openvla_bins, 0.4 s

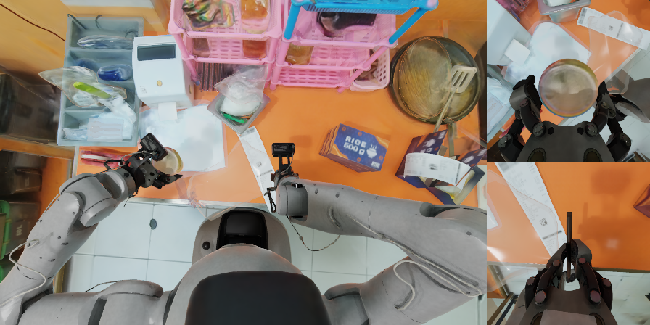R 135 32 836, -1 -27 96, 100 -2 0, 6. L -232 0 727, 46 -34 82, 68 73 -7, 104. Camera 931, 0 -10 -100

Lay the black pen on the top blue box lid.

143 121 92 128 123 88 0 161 137 125 128 130 151 206
